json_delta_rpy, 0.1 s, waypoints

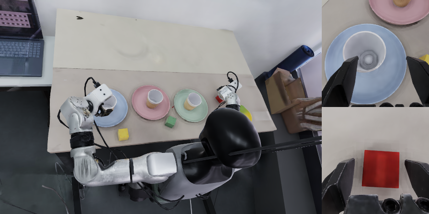R 370 -362 38, 32 -56 -76, -87 -50 0, 58. L 263 264 132, 42 -59 -69, -82 -57 -1, 57. Camera -80 304 806, 42 -32 -85, -14 -95 29

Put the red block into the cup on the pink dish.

{"right": {"position": {"x": -1.0, "y": 0.4, "z": -6.7}, "rotation": {"roll": -0.2, "pitch": 0.4, "yaw": 0.2}, "grip": 0.64}, "left": {"position": {"x": -26.0, "y": -24.2, "z": -5.6}, "rotation": {"roll": 2.0, "pitch": 1.8, "yaw": -9.4}, "grip": 0.68}}
